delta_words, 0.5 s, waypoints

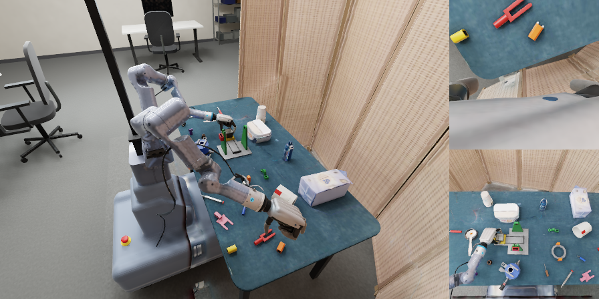R 190 658 354, 0 100 0, 100 0 -2, 103, tips -14 79 134, -22 169 132, -28 82 82, -48 88 81, -64 89 70. L 21 822 1136, 20 87 -45, 98 -14 17, 46, tips -16 102 114, -2 140 136, 8 89 66, 27 85 67, 45 85 61. Camera 873, -1 65 76, 100 1 0

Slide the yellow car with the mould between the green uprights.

R right 0 L down 1 away 1 tipaway 0 open 16t500497503i500503500
